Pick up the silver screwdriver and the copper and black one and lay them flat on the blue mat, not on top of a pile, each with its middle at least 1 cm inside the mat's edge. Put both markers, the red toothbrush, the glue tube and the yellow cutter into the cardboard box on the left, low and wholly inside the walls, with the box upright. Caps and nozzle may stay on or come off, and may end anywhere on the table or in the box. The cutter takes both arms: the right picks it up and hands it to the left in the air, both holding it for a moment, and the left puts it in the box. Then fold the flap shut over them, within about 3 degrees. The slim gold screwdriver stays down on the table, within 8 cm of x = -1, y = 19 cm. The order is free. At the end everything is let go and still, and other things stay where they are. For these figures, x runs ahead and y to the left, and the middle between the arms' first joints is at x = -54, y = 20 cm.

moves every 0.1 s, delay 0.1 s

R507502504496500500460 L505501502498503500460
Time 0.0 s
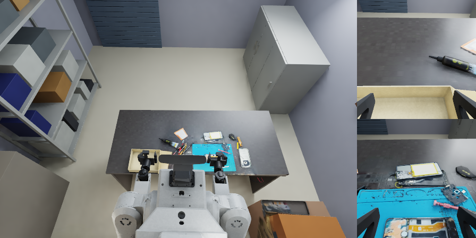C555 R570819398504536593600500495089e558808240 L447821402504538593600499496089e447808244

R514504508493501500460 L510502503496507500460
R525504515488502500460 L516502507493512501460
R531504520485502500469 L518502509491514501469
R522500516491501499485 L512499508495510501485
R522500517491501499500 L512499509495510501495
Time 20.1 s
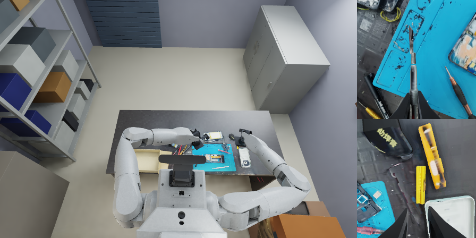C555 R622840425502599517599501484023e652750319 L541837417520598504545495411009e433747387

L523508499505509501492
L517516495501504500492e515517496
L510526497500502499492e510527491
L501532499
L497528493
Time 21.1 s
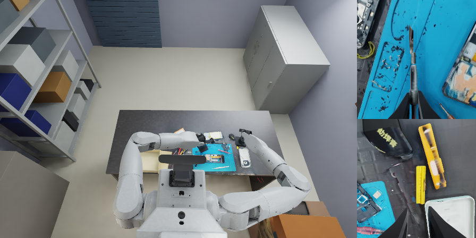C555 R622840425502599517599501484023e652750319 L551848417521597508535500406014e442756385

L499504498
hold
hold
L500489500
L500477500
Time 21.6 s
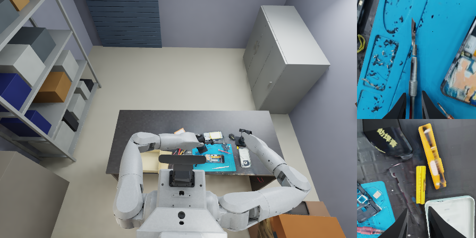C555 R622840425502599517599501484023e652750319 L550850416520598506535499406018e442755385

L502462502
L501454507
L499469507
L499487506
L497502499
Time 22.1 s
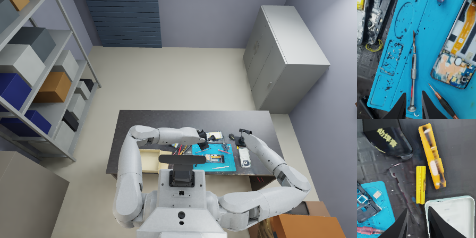C555 R622840425502599517599501484023e652750319 L551834417521598507535499406018e441744390

L497506496
L499502499
hold
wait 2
L494499502500496500500
L487499503500493499500
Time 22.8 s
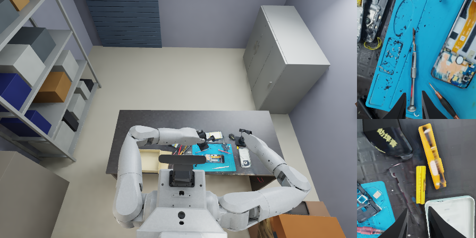C555 R622840425502599517599501484023e652750319 L550836416520598507536499407018e439745389

L477499505500487499500
L469502507500483499500
L466503505499481499500e466523484
L465503506499481499500e467521484
L466504503498481499500
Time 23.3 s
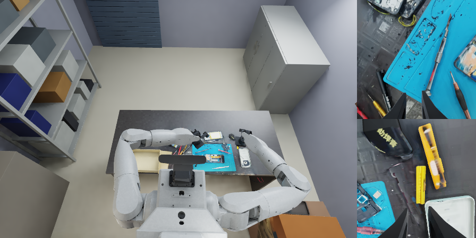C555 R622840425502599517599501484023e652750319 L538834421518597514559500419018e428749386

L465504504499482500500
L467500507500482499500
L468498508501481499500
L467499508501481499500
L467500506500481499500
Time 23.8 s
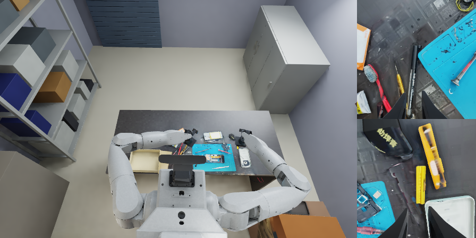C555 R622840425502599517599501484023e652750319 L522834425514597520582500442018e416753380

L469501505499483500500
L473500505500485500500
L480499504501488499500e487505491
L489505501500493499500e493509492
L494513498499497500500
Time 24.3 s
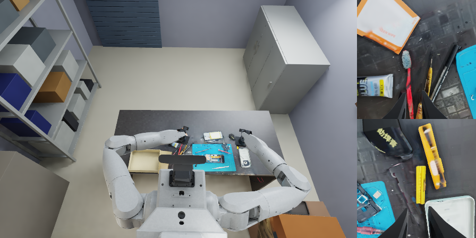C555 R622840425502599517599501484023e652750319 L509833429510597524594499465018e407755376

L497515497
L498512498
L499509500500498500500
L500508501
L500509500
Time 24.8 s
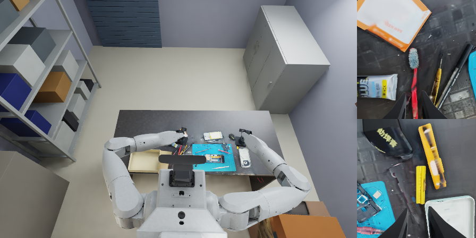C555 R622840425502599517599501484023e652750319 L507838429508597524595500469018e406757374

L500509499e502511495
L501506498e501510495
L501505497
L500502498
hold
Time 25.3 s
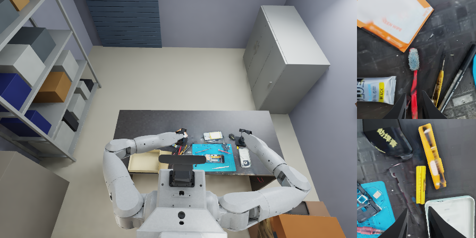C555 R622840425502599517599501484023e652750319 L507841429509597524595499469018e407760373

hold
L501505499500503500500
L500510499500506500500
L500516499500507500500
L500519499500505500500
L501517498
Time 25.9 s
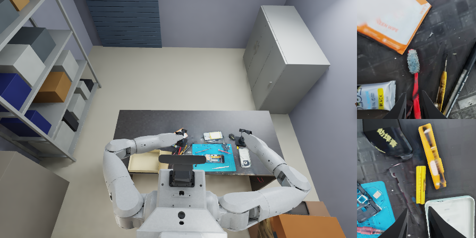C555 R622840425502599517599501484023e652750319 L506844429510597524593500462018e407761372

L502515497
L502511498
L502509499e503510496
L502507499e503509496
L502508497
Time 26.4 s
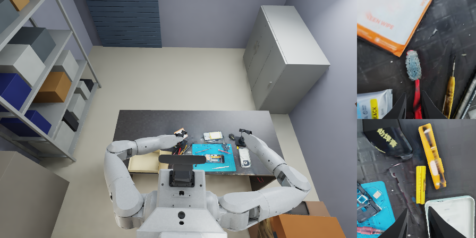C555 R622840425502599517599501484023e652750319 L506850429510597524592500461018e408763371

L502505497
L502501499
L502501499
L502501499
L502501499500500500482
L502501499499501500482
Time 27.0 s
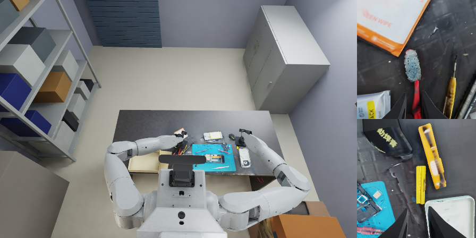C555 R622840425502599517599501484023e652750319 L506851429510597524592500461012e408765371

L503501498499501499494
L501501499500500500494
L498501500500500500494
L498490499
L498480500
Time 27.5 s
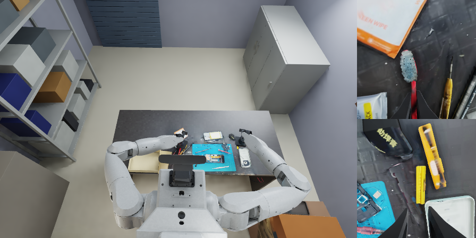C555 R622840425502599517599501484023e652750319 L507851428511597523592499461007e408764371

L501467500
L498459507
L498470508
L498486506
L498498501
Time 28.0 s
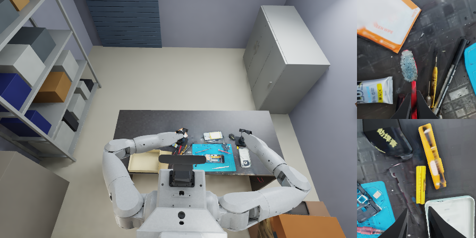C555 R622840425502599517599501484023e652750319 L508838428512597523592498460007e406760372

L498502499
hold
L500497502
L500498501
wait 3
L492485496500504500494
L484470492500509500494
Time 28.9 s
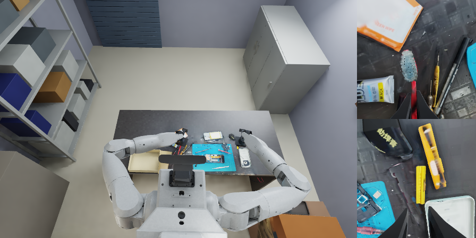C555 R622840425502599517599501484023e652750319 L507839427511597522591499459007e404759372

L472473489501514500494
L465485489502517500494e463474489
L473497492501511501494e475481492
L473502487499511501494
L475499486500515499494
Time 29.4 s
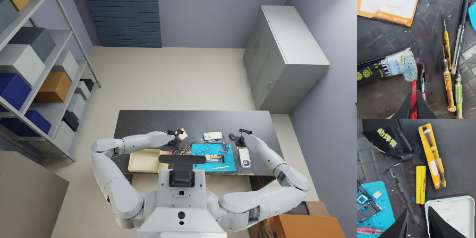C555 R622840425502599517599501484023e652750319 L495831422516597520580499439007e391750368

L482497488500512500494
L473500491500510501494
L470501487501515500494
L479499488501511500494
L473499490500510501494
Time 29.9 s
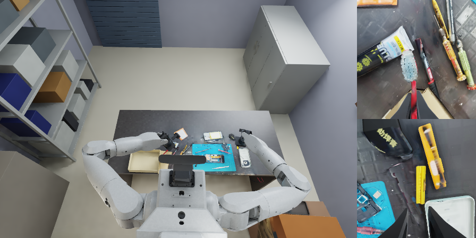C555 R622840425502599517599501484023e652750319 L485831415522596515562499421007e381745362

L472499487500515500494
L480497491501511500494e484497483
L476496493501510500494e482499479
L473501485500515499494
L478506482498511501494
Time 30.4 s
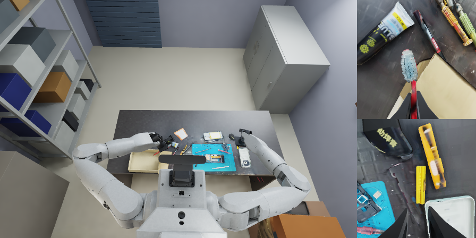C555 R622840425502599517599501484023e652750319 L474830410525596511542500409007e372740355

L475500489500510500494e484496480
L474494493502516499494e482496476
L481498490501511499494
L472506483498510501494
L472503481500516500494
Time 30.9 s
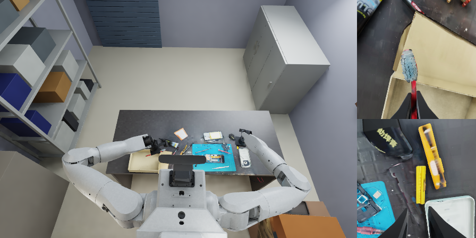C555 R622840425502599517599501484023e652750319 L462831403526596505521499402007e364737346

L481497491501511500494e489502479
L479494495501510499494e488507475
L473500487501515500494e486506471
L477510479498511501494
L480522482497506501494
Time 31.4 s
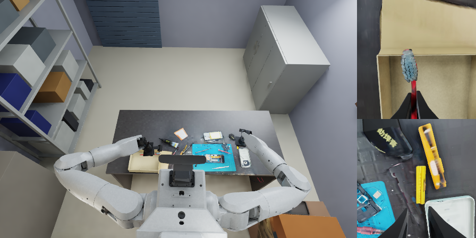C555 R622840425502599517599501484023e652750319 L452829398527596500495501400007e359736338

L486527491499507500494
L491525494500507500494e501519490
L495530495499503500494e504527490
L499539494e507533492
L498538491e506529493
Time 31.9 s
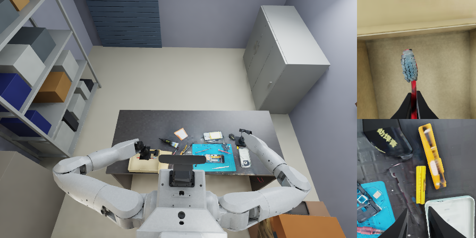C555 R622840425502599517599501484023e652750319 L446838396526596498488502401007e357739333

L499534490e506526494
L502527489
L502517494
L502509498
L502504501500501500514
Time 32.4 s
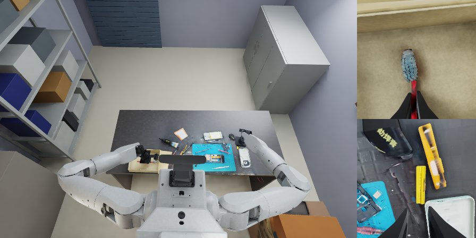C555 R622840425502599517599501484023e652750319 L446849392526596495487499401007e359748331

L501503501500501500509e502507498
L501502501500500500507e501506497
L501504497
L500505494
L501503496
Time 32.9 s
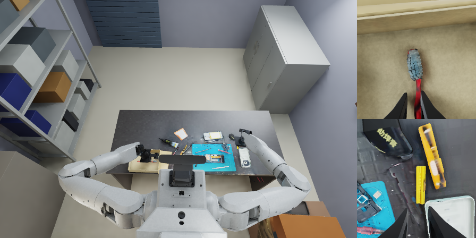C555 R622840425502599517599501484023e652750319 L446849395526596497487501401015e359749330

L500486497
L500469498
L501450500
L496440509
L496459510
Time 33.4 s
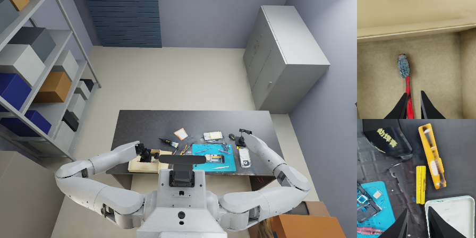C555 R622840425502599517599501484023e652750319 L447838391526596493486497401015e358745329

L498484506
L498500499
L500501498
L500498502
L500497503
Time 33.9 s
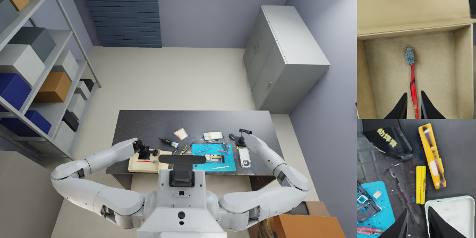C555 R622840425502599517599501484023e652750319 L446832393526596495487498401015e356742328

L500498502
hold
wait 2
L510500505500497500506
L519500509500494500506
L532501513500491499500
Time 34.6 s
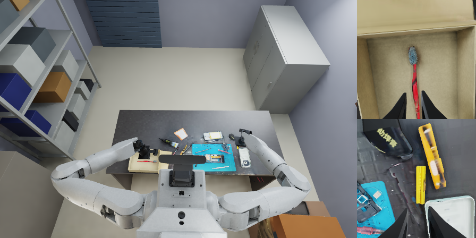C555 R622840425502599517599501484023e652750319 L447831394526597496490499400019e356742329

L537502513500489499500
L536504511499490500500
L536504510499490500500
L537504512500489500500
L537503512500490499500
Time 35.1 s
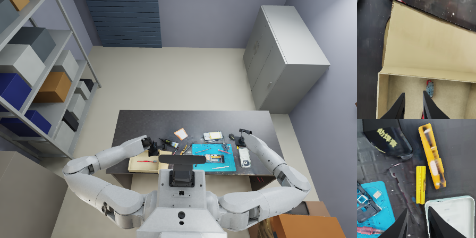C555 R622840425502599517599501484023e652750319 L463831402526597503510500401020e364750338

L537505510499490499500
L537505511498489500500
L536501515499488501500e523468552
L540494527502485501500e529466557
L546492532502483501500e536471559
